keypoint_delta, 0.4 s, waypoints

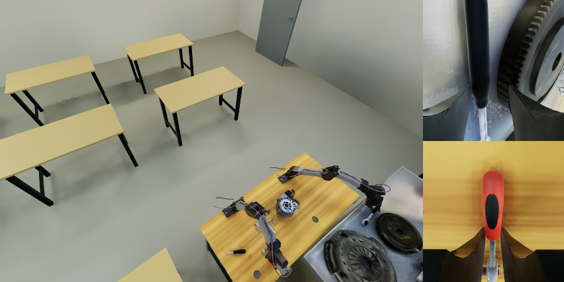R 424 1624 262, 20 95 -26, -81 1 -59, 18. L 1307 1535 593, 63 66 -40, 41 -72 -55, 44. Camera 1641, 0 76 65, 100 0 0

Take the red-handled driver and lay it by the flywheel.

R499438501502496494531499515 L477467505515463485508502498
